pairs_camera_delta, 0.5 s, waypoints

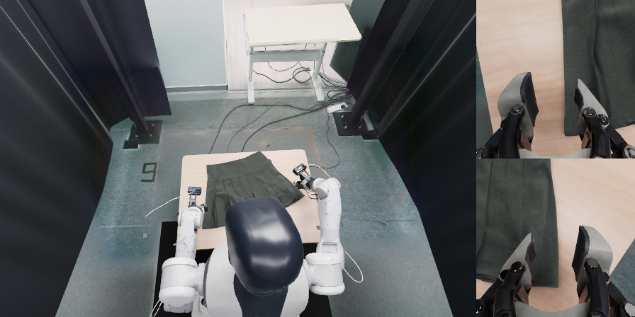R 340 127 1465, -41 -9 91, 80 -51 31, 43. L -207 255 1387, 3 -9 100, 100 3 -3, 43. Camera 1390, -1 -53 -85

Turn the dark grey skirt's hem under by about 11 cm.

R: position x=-2 y=+3 z=+17 rotation rx=-1.7 ry=-0.3 rz=-3.6 grip=-1 | L: position x=+13 y=+14 z=+18 rotation rx=-2.9 ry=-1.0 rz=-1.1 grip=-1
